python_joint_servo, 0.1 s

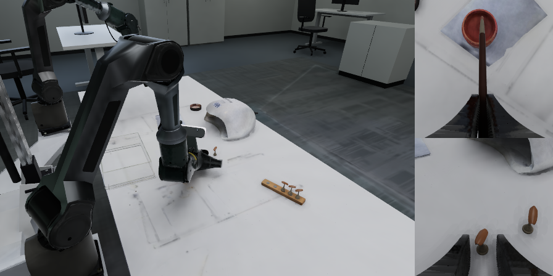R joints 21 126 -36 -30 -61 1, 356 -65 10, 59 67 -45, 75 -67 -2, 22. L joints 17 98 -65 -24 59 83, 336 323 131, 16 -26 -95, -82 -57 2, 6. Camera 58 -661 458, 42 76 -50, 88 -48 0
right.servo_j([0.360, 2.205, -0.624, -0.520, -1.061, 0.026])
right.gripper.move(0.022)
left.servo_j([0.304, 1.716, -1.135, -0.422, 1.037, 1.446])
left.gripper.move(0.006)

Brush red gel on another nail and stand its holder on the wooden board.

right.servo_j([0.365, 2.208, -0.625, -0.511, -1.057, 0.019])
right.gripper.move(0.023)
left.servo_j([0.303, 1.697, -1.152, -0.410, 1.052, 1.432])
left.gripper.move(0.000)
